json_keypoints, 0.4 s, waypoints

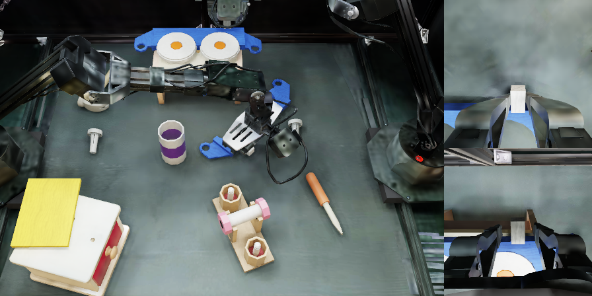R 333 -53 148, 0 0 -100, 0 -100 0, 38. L 54 -96 17, 0 -1 -100, -71 70 -1, 18. Camera -500 -11 857, 55 -3 -84, -2 -100 2
{"right": {"points": [333.0, -52.5, 267.7, 333.1, -23.7, 147.7, 333.0, -81.8, 147.8]}, "left": {"points": [53.7, -95.3, 137.4, 40.5, -83.2, 17.3, 67.4, -109.6, 17.6]}}

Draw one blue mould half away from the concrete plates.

{"right": {"points": [333.8, -53.5, 267.1, 333.2, -23.8, 147.2, 332.5, -81.6, 146.9]}, "left": {"points": [49.6, -95.4, 134.4, 41.8, -86.0, 14.4, 59.0, -103.4, 14.4]}}
